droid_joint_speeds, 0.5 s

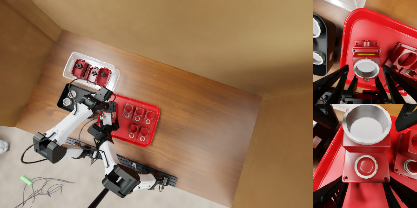R joints 66 122 76 -16 27 37, 256 161 23, 57 21 -80, 36 -93 1, 67. L joints -10 105 77 -63 -1 -32, 323 188 80, -3 1 -100, 35 -93 -2, 78. Camera 365 -132 944, 10 4 -99, 34 -94 0

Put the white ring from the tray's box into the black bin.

[0.00, 0.00, 0.00, 0.01, 0.00, 0.00, 0.72, 0.00, 0.00, -0.01, 0.00, 0.00, 0.00, 0.16]
